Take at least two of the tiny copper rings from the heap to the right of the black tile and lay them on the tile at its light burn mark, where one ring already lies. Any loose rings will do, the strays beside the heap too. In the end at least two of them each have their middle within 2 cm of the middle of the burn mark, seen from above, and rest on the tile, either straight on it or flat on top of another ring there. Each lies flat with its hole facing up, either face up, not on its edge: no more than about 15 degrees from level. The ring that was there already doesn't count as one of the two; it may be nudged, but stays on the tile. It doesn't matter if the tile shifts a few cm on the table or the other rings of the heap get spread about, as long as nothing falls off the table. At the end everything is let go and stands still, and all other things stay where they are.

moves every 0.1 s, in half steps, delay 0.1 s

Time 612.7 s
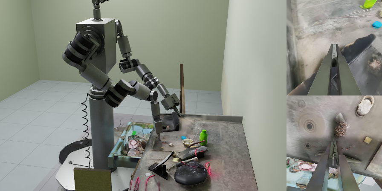C520 R526725668513599502510501400002e473624627 L565713733555575462444500417000e483637807

L504500498
L504502498
L504502498
L504502498
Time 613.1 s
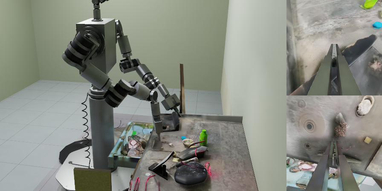C520 R526725668513599502510501400002e473624627 L566714733555575462444500417000e484637805

L504502496
L504502496
L504502496
L504502498
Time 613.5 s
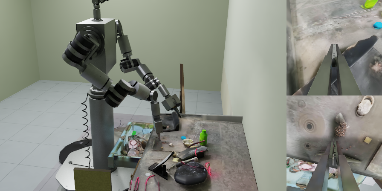C520 R526725668513599502510501400002e473624627 L567715732555575463444500417000e484636804

L504502498
L502504498
L504502496
L504502498
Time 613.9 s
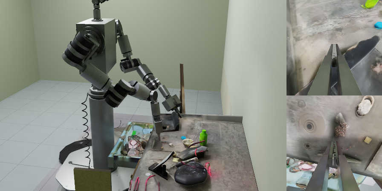C520 R526725668513599502510501400002e473624627 L568715732555575463444500417000e485635803

L504502498
L502502496
L502502496
L504502498
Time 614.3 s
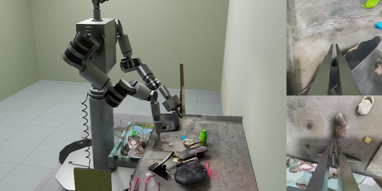C520 R526725668513599502510501400002e473624627 L568716732555575463444500417000e486634802

L504504498500502498500e510492500
L504504496
L504502498
L502502498
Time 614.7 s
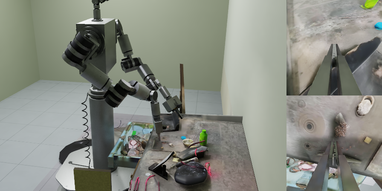C520 R526725668513599502510501400002e473624627 L569717731555574462443501418000e487633801

L502502496
L502502496
hold
hold
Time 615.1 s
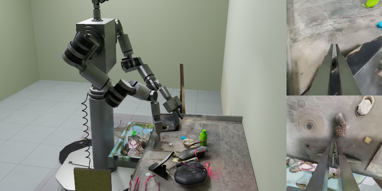C520 R526725668513599502510501400002e473624627 L569717731555574462443501418000e487632800

hold
hold
R500496500 L498502500
R500492500 L496502500
R500486504 L490504496
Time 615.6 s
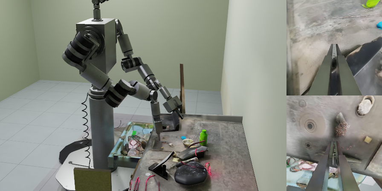C520 R526725668513599502510501400002e474624626 L569717731556574462443501418000e487633800

R500482508 L486506494
R500480524502492494500 L484504492
R500478538504486488500 L486502492
R502482544506482484500 L488504494
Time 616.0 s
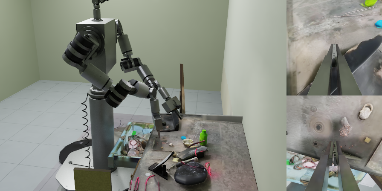C520 R526720673517598505514502401002e474624624 L567717730556574462443501418000e485634800

R502486548508480482500 L490502494
R500492546508480482500 L494502496
R502494544508478482500 L496502498
R502496542508478482500e496504490 L498488504
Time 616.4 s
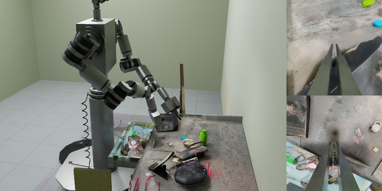C520 R527718683529595514530505405002e473626621 L566717729556574462443501418000e484635801

R502496540508480482500 L498478508
R504498538506478482500 L488464522
R504500540506478482500 L478450534
R504500542508478482500 L464448552
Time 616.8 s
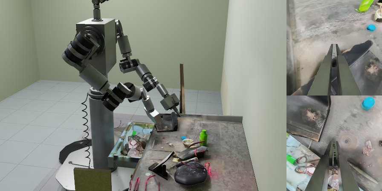C520 R527717691537590523543505410002e471627620 L564710730556573461443500418000e483637807

R506502542508478482500 L456448566
R508504542508480482500 L458464566
R510506544508480482500 L464476560e448526550
R512508542506482486500 L472488548e448526528
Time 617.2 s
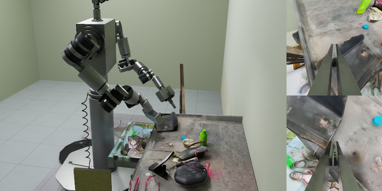C520 R529718698545583534557503418002e468630621 L556700743556574461443501418000e478642824

R514510540506484488500 L478496534
R514508530504488490500 L488496518
R512508522502492494500 L494498512
R508506514502496496500 L498500506e482508492
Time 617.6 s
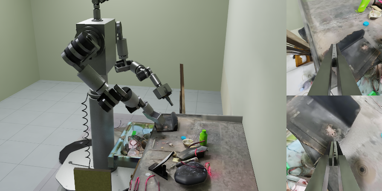C520 R533720706548577542565500424003e466632626 L552699749556574461443500418000e471645828

R502504508 Le480510486
hold
hold
hold
